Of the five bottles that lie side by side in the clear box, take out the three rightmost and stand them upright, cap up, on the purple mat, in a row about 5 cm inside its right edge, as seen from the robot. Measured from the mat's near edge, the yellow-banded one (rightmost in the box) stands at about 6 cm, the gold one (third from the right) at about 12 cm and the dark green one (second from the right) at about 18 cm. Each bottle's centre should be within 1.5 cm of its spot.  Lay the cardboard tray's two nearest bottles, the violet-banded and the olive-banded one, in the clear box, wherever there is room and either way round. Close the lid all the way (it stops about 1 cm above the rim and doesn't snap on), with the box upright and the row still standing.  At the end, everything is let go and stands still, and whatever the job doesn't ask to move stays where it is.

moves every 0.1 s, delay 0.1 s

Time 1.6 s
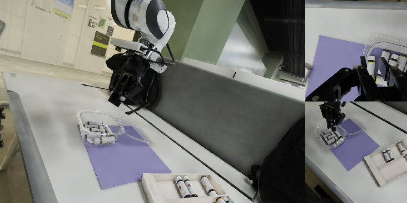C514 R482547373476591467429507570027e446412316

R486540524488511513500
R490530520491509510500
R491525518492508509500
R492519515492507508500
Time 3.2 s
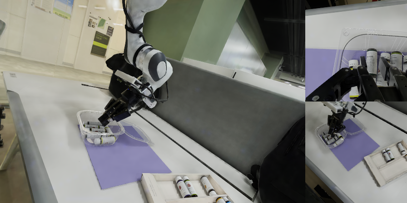C514 R476570383451575457440506579027e463438337

R496495503498502501500
R496495502498502501500
R496496502
R497498501
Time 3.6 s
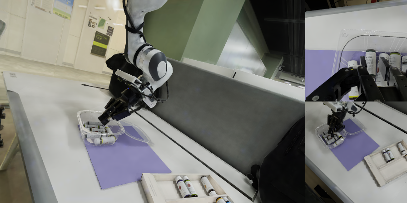C514 R476569383450575456440507580027e463438337

hold
hold
hold
hold
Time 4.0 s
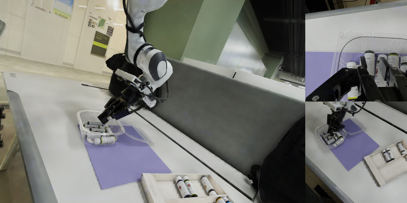C514 R475569384449574456441507580027e463439337

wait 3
R494510495
R489519492
R486525489
R487528490
R489527491
R492523493
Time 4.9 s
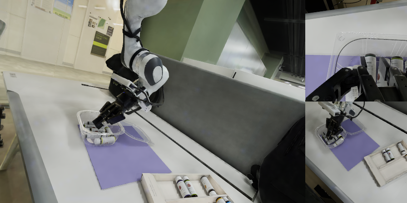C514 R472575381448573455441508580027e464441338

R495519496
R497515498
R499512499
R500511498
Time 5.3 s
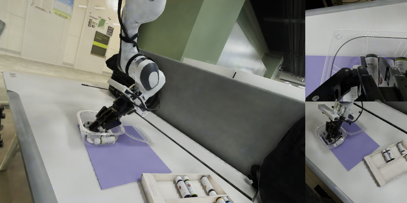C514 R470580380448573455441508580027e464443340

R502511497
R503511495
R504510495
R504508496
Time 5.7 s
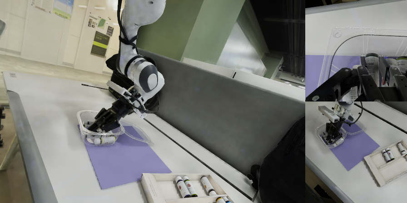C514 R470582380448573455441508580027e465444340

R504507496
R504506497
R504505497
R504505497
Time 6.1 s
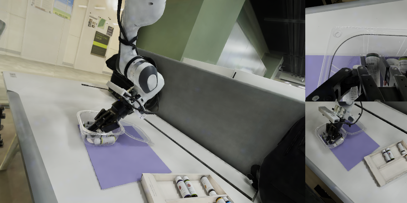C514 R470582380448573455441508580027e465444340

R503504496
R502502496
R501500496
R501498497
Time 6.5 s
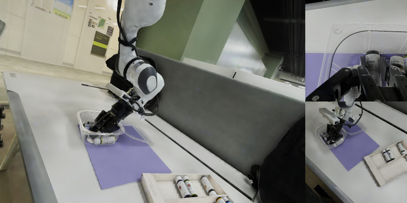C514 R471584379449574456442508581027e465444340

R501497498
R501497499
R501497499
R501497499
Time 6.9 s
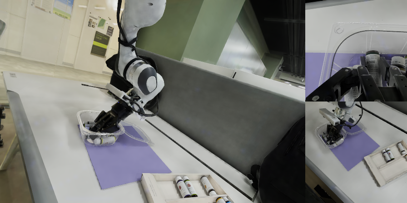C514 R471584379449574456441507581027e465444340

R501497499
R500498499
hold
hold
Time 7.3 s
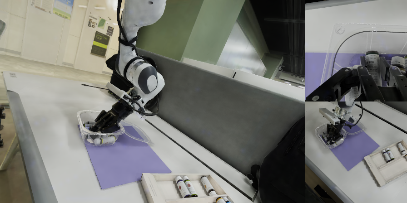C514 R471584379449574457441507581027e465443340

hold
hold
hold
R500500500500500500474
R500500501500500500474
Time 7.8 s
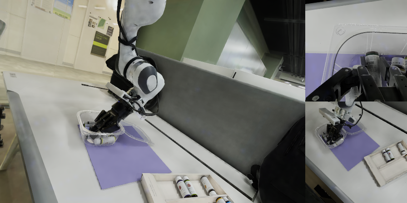C514 R471584379449574456441507581025e465443339

R500500501500500500476
R500500501500500500479
R500500501500500500479
R500500501500500500479
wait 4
R501494500
R502488500
R504471499499503498490
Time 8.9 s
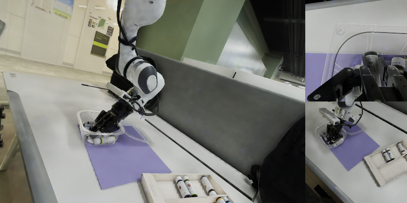C514 R471583379449574457441507581021e465443339

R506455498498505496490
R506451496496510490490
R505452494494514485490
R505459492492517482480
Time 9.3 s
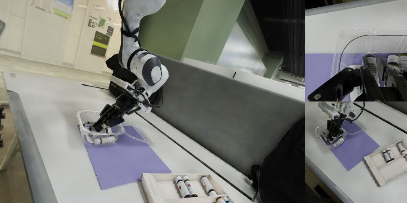C514 R474575380452577458445510583017e462437337

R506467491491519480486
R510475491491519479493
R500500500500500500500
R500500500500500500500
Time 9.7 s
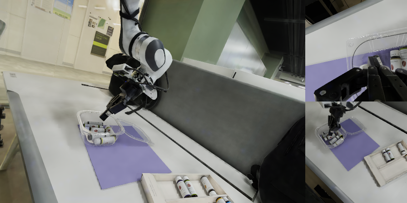C514 R476564379458581460461524589001e457428332

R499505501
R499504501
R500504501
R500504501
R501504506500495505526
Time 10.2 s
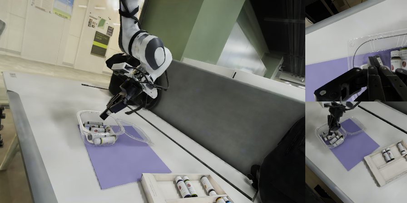C514 R476564379458581460459523588001e456428332

R503505511501489509526
R504508514501484512523
R505511516501483512515
R505513516501485511506
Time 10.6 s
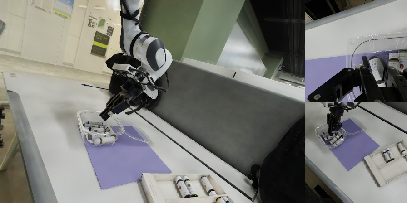C514 R477564380457580457449519584024e458430334

R504511512500489509500
R504511510500491508500
R503510508500490508500
R503510508500489509500
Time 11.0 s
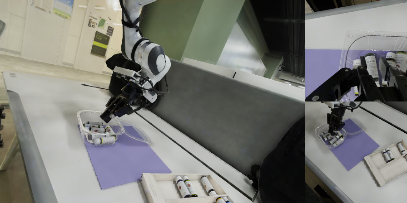C514 R477567382457577453439513578027e460435337

R502511507500489509500
R502509507500492508500
R502507506500495506500
R502504504500497504500
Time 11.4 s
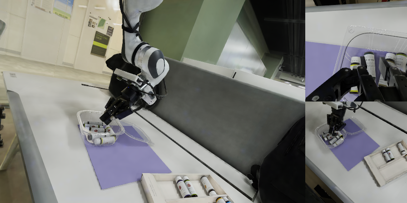C514 R478569384457575450431509572027e461439339

R502502503500498503500
R501501503
R500500503
R500501503
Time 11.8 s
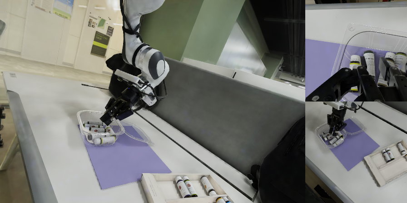C514 R478570384457575449430507571027e462441340

R500502502
R500502501
hold
hold
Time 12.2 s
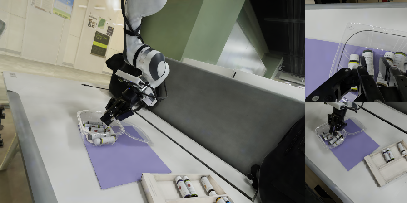C514 R478570385456574449429507571027e463442340

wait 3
R494508493499501499500
R490516488
R487521484
R487525486
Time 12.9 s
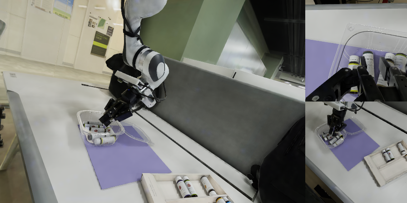C514 R477572383455573448429507570027e463443340

R489525489
R492522493
R494517496501502498500
R497514498501501497500
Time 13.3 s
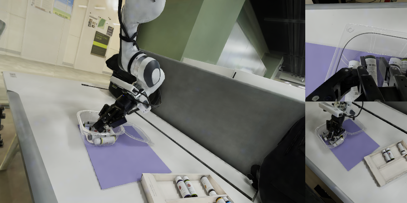C514 R474577380455572447429507570027e464444341

R498513499501501497500
R498513500501501497500
R498514500501501497500
R498515501501501497500
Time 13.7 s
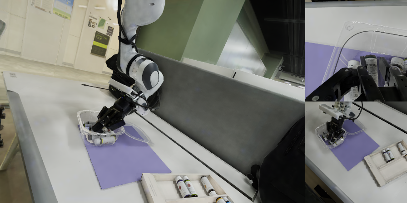C514 R474580380454572448429507571027e464446341

R498514502501501497500
R498511502501501497500
R499509503501501497500
R499507503501501497500
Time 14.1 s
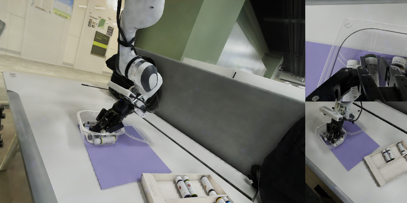C514 R473582379454572448429506571027e465447342

R500506503501501497500
R500506503501501497500
R500506503501501497500
R500505502
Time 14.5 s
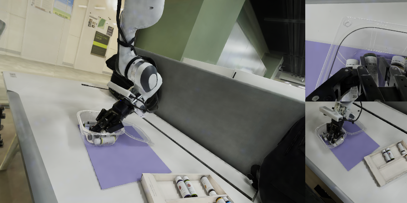C514 R473583380455572448429506571027e465447342

R499503500
R500502498
R500500497
R501500498
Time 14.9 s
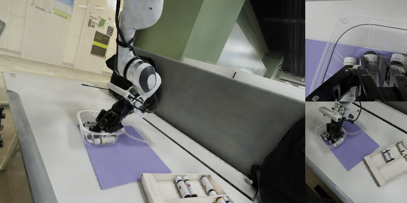C514 R473584381455573449430507571027e464447342

R500499498
R500498499
R500498499
R500498499
R500498499
R500497500
R499497500
R499497500
R499498500500500500473
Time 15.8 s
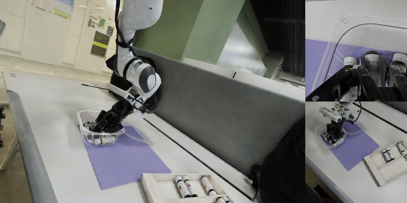C514 R473584380456574449430508571027e464447343

R499498500500500500473
R499499500500500500476
R499499500500500500479
R500499500500500500479
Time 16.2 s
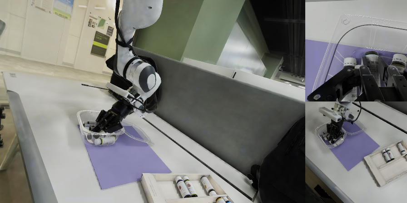C514 R473584380456574448430508571021e464446342

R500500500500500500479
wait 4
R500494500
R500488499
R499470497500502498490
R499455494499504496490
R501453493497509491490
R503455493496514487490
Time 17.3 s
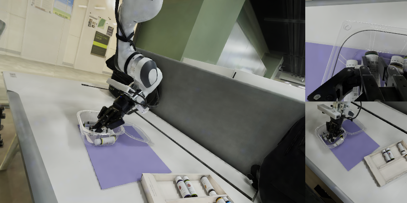C514 R474578380458575450432510572021e462442340

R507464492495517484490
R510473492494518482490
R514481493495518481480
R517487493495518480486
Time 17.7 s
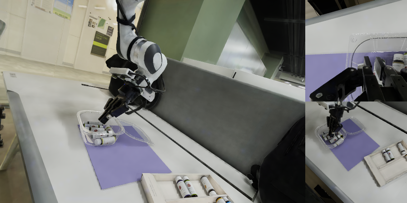C514 R477567379462579452447524581011e457432336

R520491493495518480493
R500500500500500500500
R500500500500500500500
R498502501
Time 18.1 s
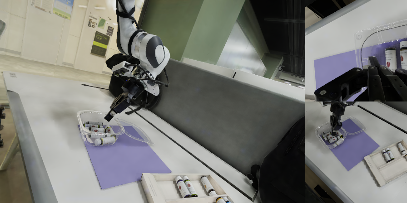C514 R481564378467582454462533586000e454428334

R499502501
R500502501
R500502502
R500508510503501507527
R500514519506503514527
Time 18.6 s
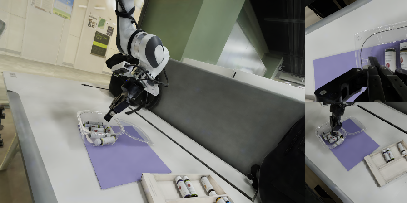C514 R480564378467582454461532586002e455428334

R501520527509504520524
R504525532510504524515
R498532523507503519506
R492536514504501514500
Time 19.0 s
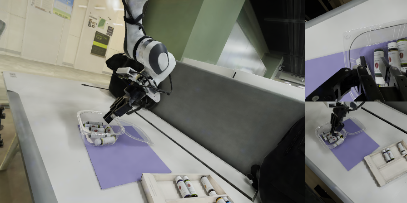C514 R480567382454580462462520590027e459432335

R485535506502499509500
R486524506502499506500
R490521508502499504500
R494518507503499503500
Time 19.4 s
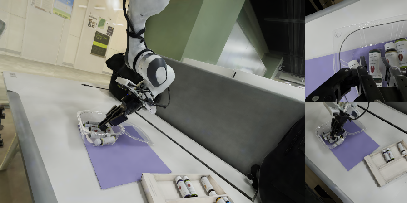C514 R477576383447577463461517591027e464439337

R496518506503499502500
R497516506503499502500
R497516505502499502500
R498515505502499502500
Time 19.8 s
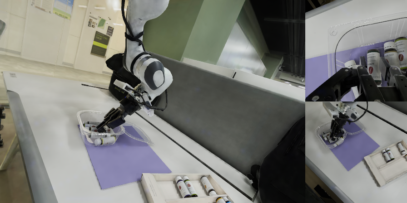C514 R476579383447577464461516591027e464441338

R498515506502499502500
R499515505502499502500
R500516504502499502500
R501517503502499502500
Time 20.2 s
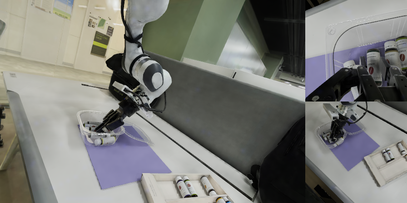C514 R475581383447577464461516591027e465442339

R501516503502499502500
R501514503502499502500
R501511504502499502500
R502508505502499502500
